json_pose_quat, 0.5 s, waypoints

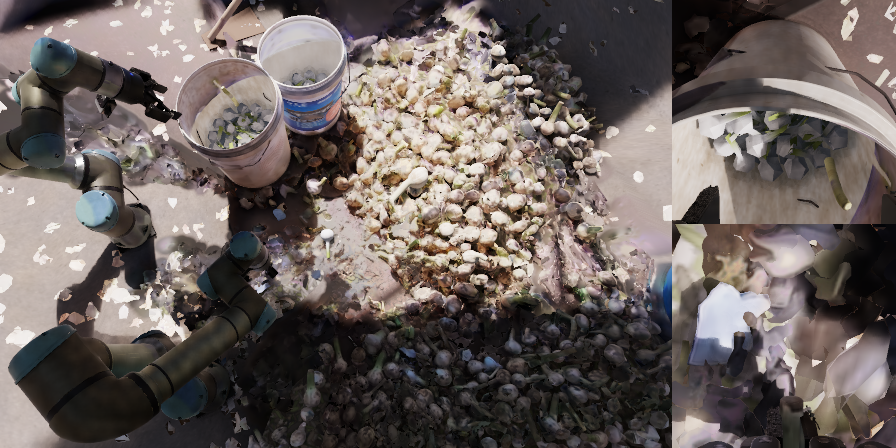R 353 -76 65, 0 0 -100, -26 97 0, 11. L 374 361 426, 48 -2 -88, 3 100 -1, 88. Camera 448 -375 1352, 14 23 -96, 86 -52 0
{"right": {"position": [0.353, -0.076, 0.065], "rotation": [0.002, 0.130, -0.991, 0.001], "gripper": 0.011}, "left": {"position": [0.374, 0.361, 0.426], "rotation": [0.246, 0.011, 0.969, -0.009], "gripper": 0.088}}

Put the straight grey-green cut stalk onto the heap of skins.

{"right": {"position": [0.353, -0.076, 0.057], "rotation": [0.003, 0.131, -0.991, 0.002], "gripper": 0.034}}
